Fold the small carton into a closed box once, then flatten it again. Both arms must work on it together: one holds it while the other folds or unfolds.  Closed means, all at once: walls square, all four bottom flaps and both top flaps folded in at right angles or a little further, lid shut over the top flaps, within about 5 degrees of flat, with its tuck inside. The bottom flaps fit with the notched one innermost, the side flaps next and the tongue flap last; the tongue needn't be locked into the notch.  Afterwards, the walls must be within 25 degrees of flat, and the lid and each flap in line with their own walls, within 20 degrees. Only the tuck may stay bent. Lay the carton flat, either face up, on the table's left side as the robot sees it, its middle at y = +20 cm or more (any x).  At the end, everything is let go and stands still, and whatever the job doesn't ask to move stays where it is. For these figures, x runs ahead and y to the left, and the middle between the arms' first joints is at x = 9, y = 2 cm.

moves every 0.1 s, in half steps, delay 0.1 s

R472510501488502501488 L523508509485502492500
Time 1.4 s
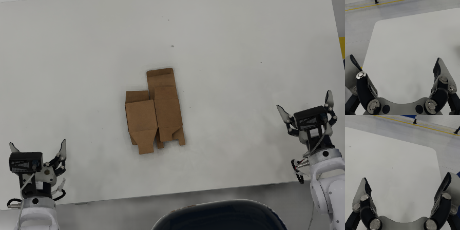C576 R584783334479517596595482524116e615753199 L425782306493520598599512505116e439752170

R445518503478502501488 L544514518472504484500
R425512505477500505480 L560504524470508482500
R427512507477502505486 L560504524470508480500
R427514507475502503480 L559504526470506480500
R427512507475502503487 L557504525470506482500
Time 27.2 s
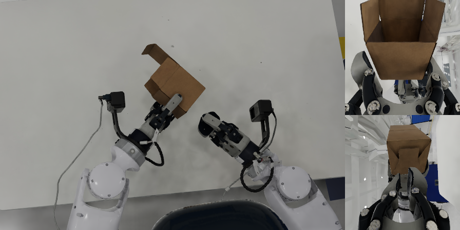C576 R524771315422490562484599495012e608757208 L506770328560514578539409486090e449759202

R539512464 L502498498562516582490
R525510477 L502500500535510547490
R523510479 L502496500532508538490
R523506477500500498500 L498498502542508552490
R525510477 L498500498538510551490
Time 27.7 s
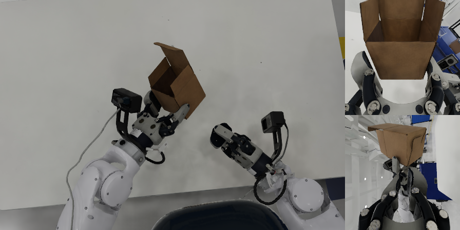C576 R531772309422491562484599495012e613755203 L506769328560514579575456450090e439756206

R516508486 L500500498521506527490
R514506488 L500496500517506522490
R514504488 L500498502521506527490
R514506488 L498498502521504527490e491496505
R514508488 L498500500519504527490e494496503
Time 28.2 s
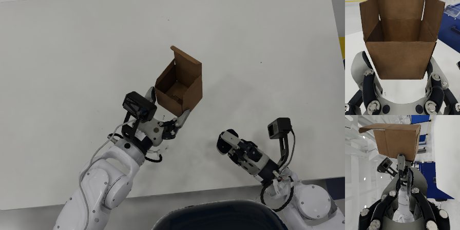C576 R534772306422491562484599495012e616753200 L506769328561515578580487441090e434753208

R514506486500498498500 L498498500519504525490
R516506486 L498496502521506525490
R511506491 L498496502514504516490
R507506495500500498519 L498500502533508540490
R502506496500500498519 L498500500556512571490
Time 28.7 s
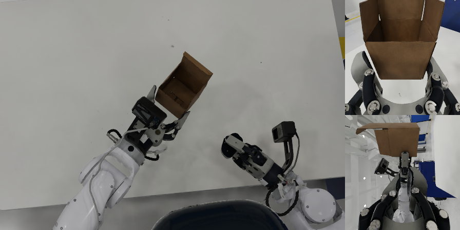C576 R536772304422491562484599495018e617751198 L506769328561514578575521438090e431751210

R502506496498500498533 L498500500562514582490
R502506498498500500523 L502498500564516583490
R502506498500500500533 L502498500562516582490
R502504498500500498523 L500500500562516582490
R502502498500500498534 L498498500563516580490
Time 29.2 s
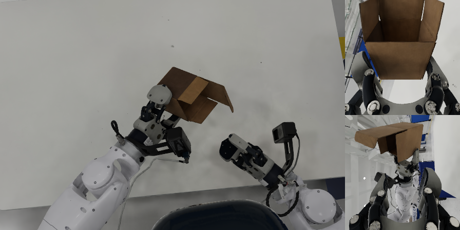C576 R536773304422491562485599495068e617751198 L507769327560514579521592468090e423745216

R502500500500500500523 L498498500563516580490
R500502500500500500513 L498500502535508547490
L498500502509502511490
hold
hold
